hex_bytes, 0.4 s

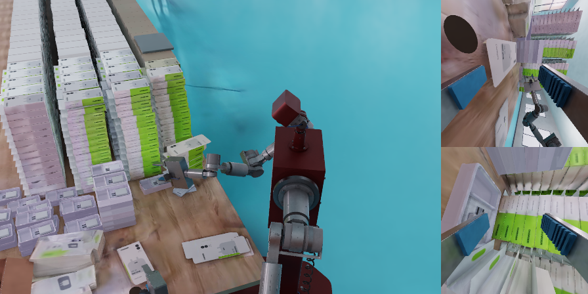R -286 1241 1614, -83 31 47, -27 -95 15, 74. L -261 1264 1026, -46 24 85, -11 -97 22, 73. Base. Head 0 54. Camera 1339, 0 56 83, 100 0 0

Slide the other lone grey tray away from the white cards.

7F57DF8798007FF8080007F47C784B7D77F87FB014800800800800800
